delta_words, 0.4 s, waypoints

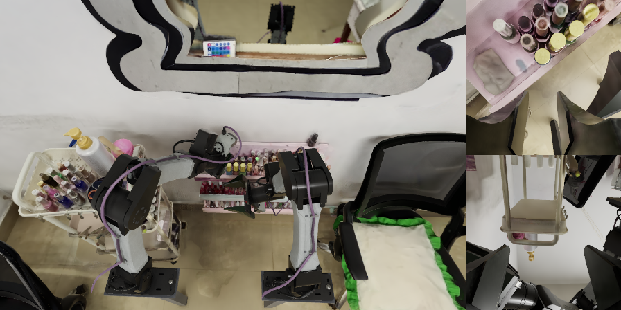R -17 856 383, -91 42 -1, 3 4 -100, 87. L -46 830 491, 45 74 50, 75 0 -66, 33. Camera 950, 0 83 55, 100 0 0

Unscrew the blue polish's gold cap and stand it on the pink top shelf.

R left 4 up 6 near 5 tipnear 3 tipleft 4 L right 9 up 7 away 9 tipaway 2 tipright 1 close 1
